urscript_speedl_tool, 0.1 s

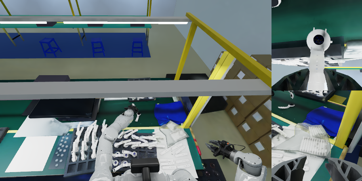R 551 905 357, -41 57 71, 85 -3 52, 32. L -17 1071 832, 16 47 87, -98 1 18, 19. Camera 1178, 1 71 71, 100 -1 0

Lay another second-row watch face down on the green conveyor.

speedl(in_tool([0.000, 0.000, 0.000, 0.00, 0.00, 0.00]), a=5) # right
rq_move(153) # right
speedl(in_tool([0.053, -0.001, 0.022, 0.00, 0.00, 0.00]), a=5) # left
rq_move(255) # left
